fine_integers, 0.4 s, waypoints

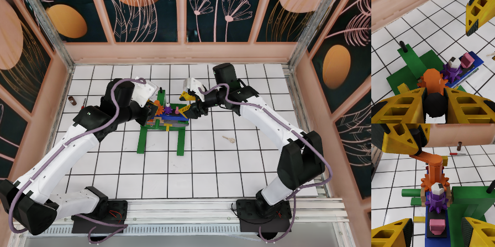R 311 -2 259, 6 90 -42, 100 -7 1, 46. L 293 100 283, 61 -49 -62, -64 -77 -1, 16. Camera -167 -5 967, 49 -1 -87, -1 -100 1
31083,-235,25866,-15825,-14844,-10123,4642,29277,9992,28339,24457,-8867,11876,1568

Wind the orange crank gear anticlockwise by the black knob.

31084,-234,25873,-15840,-14841,-10105,4756,28408,9020,28252,24517,-8944,11614,0
